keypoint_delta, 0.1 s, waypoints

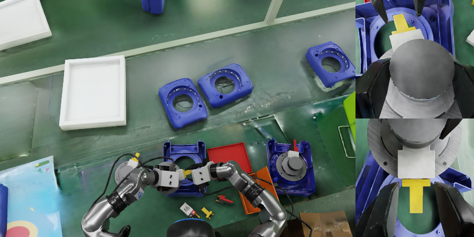R 38 1029 251, -79 61 5, -22 -37 90, 31. L -25 1016 231, 57 81 15, -9 25 -96, 52. Camera 1167, 0 91 42, 100 0 0

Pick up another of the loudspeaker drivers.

R514502507500500505502502496 L501499500502490539495510461
